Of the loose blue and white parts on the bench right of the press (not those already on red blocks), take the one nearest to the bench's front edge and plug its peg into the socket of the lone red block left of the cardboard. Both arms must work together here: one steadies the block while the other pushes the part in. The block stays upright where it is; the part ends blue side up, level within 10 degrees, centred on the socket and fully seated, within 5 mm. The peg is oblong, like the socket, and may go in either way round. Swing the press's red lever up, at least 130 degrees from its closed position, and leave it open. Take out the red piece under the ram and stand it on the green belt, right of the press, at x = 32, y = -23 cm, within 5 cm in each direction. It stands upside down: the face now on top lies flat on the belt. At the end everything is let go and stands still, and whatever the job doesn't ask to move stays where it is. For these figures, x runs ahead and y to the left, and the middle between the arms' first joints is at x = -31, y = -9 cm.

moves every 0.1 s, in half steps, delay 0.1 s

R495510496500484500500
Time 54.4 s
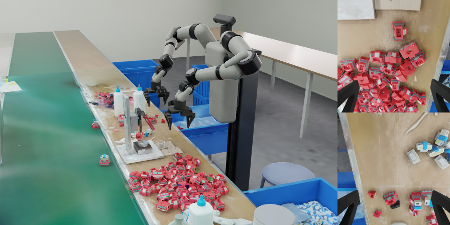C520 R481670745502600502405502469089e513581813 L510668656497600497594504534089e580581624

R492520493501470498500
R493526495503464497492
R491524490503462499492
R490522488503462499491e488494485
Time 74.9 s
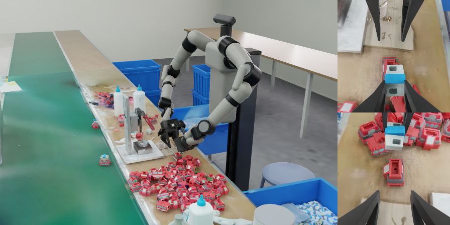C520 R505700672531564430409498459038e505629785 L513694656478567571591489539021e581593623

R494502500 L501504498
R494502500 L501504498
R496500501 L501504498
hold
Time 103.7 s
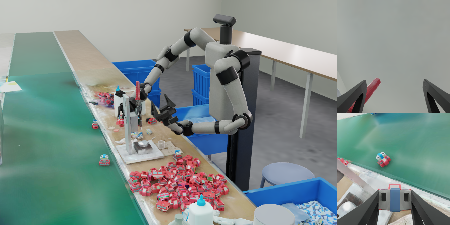C520 R432677712456540419427536558037e503607802 L485634670464408487584462539070e586658663

R447536489519502505490 L503500499
R436542488523502506490 L503502499497496501500e505508517
R459524485516500504490 Le504508518
R460526481516500504490 L498504499
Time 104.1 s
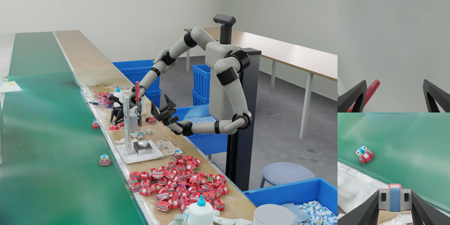C520 R423684711454549425426526562037e499611793 L486633670466407488583464543070e586659664

R449536482524500504490 L495504502
R441538481526502505490 L495502502500500500500
R451534472528500504490 L497504503
R458534470530500505490
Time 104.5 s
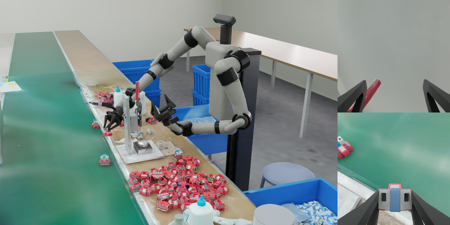C520 R413693709453560435426513566037e495614781 L486634670466407488583464543070e586659666

R471522475522498504490 L500502500499498502500
R482520479515498501490 Le500506517
R485524488513500500490 Le503506516
R489526496513500500490
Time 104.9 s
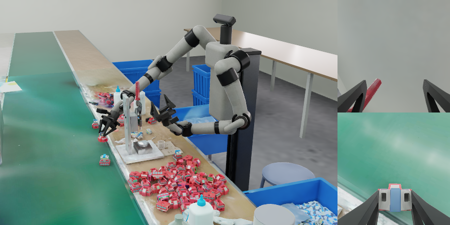C520 R408699706452568445426502567037e493615768 L485634670466407488583465544070e586660667

R496514492506500500490
R500510487
R498512495
R499516497
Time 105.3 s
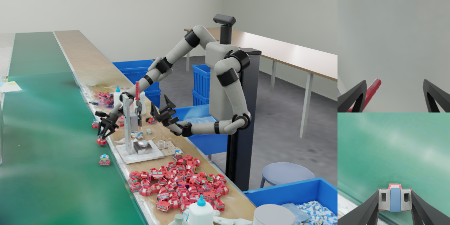C520 R406701705451570448426499567037e493616762 L485634670466407488583465544070e587660668

R499514497
R501514496
R502512494 Le502504511
R500512494 Le503506514
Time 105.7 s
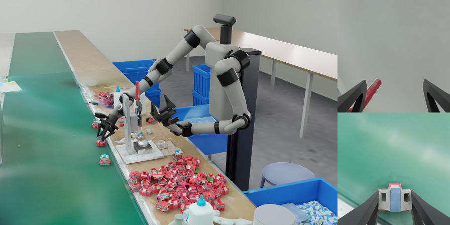C520 R405704706451570448426498567037e493616759 L485634670467407488583465544070e587660668

R501512496
R504508495e501508498
R504504495
R504506499
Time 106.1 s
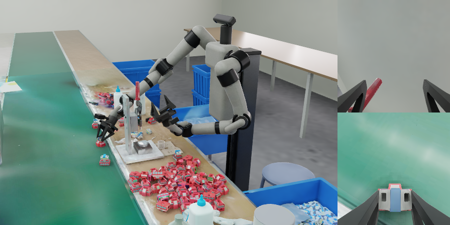C520 R405705705451570448426498567037e493617757 L485635670466407488582464544070e587661669

R501506503
R501506503
R502504501
R504502499
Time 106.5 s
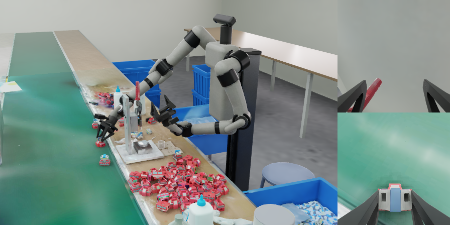C520 R405705705451570448426498567037e493617757 L485635670466407488583464544070e587661669

R503502499
R501504503
hold
hold
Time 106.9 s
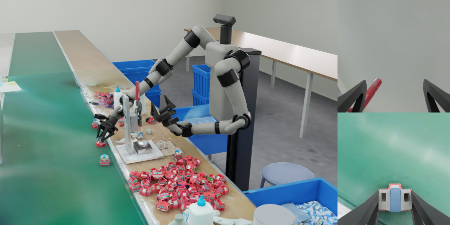C520 R405705705451570448426498567037e493617757 L485635670466407488582464544070e587661670

hold
R501502503500500500523
R501502503500500500523
R500500500500500500521
R497496497
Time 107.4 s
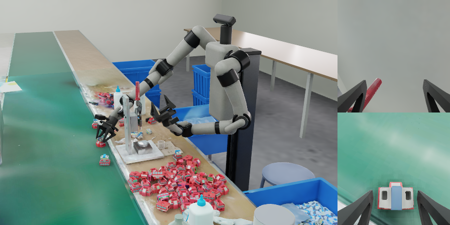C520 R406706705451570448426499567056e493618757 L485635670466407488582464544070e587661670

R496494499
R497494497
R496494499
R509472510
R522448523
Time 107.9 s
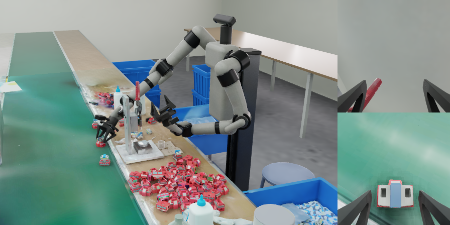C520 R407706705452571448426500567058e493617759 L485635670466407488582464544070e587661670

R518420545
R507404564502504505500
R500438547
R496480522
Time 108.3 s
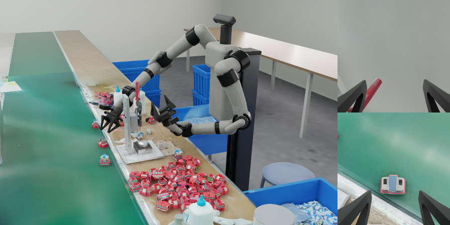C520 R412691709452570446425500566058e493609775 L485635670466407488582464544070e587661670

R500502506
R504506501
R502504501
R502504501
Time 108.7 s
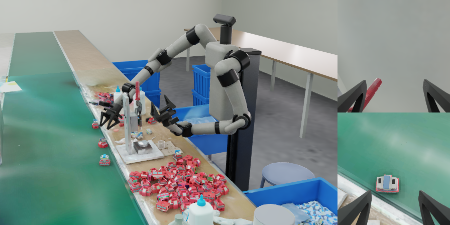C520 R411689711451569447426499567058e493607778 L485635670466407488582464544070e587661670

hold
hold
hold
hold
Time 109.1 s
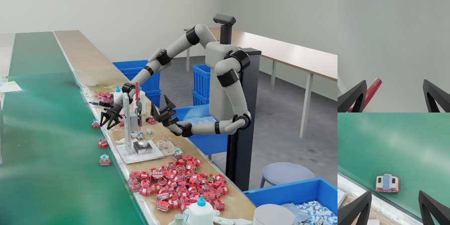C520 R411690711451569447426499567058e493607778 L485635670466407488582464544070e587661670

hold
hold
hold
hold
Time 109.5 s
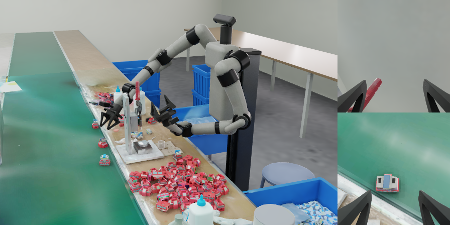C520 R411690711451569447426499567058e493607778 L485635670466407488582464544070e587661670

hold
hold
hold
hold
